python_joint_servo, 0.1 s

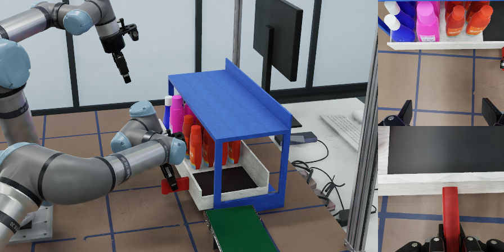R joints 140 -29 42 -117 -104 45, 537 368 67, 31 1 -95, 6 -100 0, 18. L joints -36 -77 -100 -82 77 48, 418 615 372, 28 2 -96, 7 -100 0, 87. Camera 269 -1102 1005, 19 88 -43, 98 -21 0
right.servo_j([2.447, -0.512, 0.735, -2.033, -1.822, 0.779])
right.gripper.move(0.018)
left.servo_j([-0.634, -1.352, -1.739, -1.438, 1.340, 0.845])
left.gripper.move(0.087)

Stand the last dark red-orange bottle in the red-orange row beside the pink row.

right.servo_j([2.419, -0.440, 0.588, -1.973, -1.815, 0.751])
right.gripper.move(0.000)
left.gripper.move(0.088)
